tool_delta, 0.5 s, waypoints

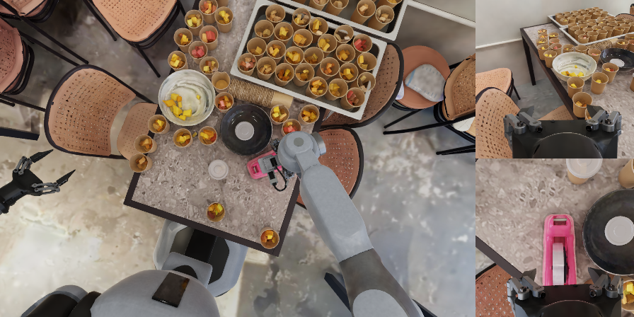R 142 912 40, -1 100 0, -39 0 92, 88. L -522 790 32, 53 59 61, 75 1 -66, 90. Camera 1053, 0 100 5, 100 0 0

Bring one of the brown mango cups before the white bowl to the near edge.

R461455440500500500502
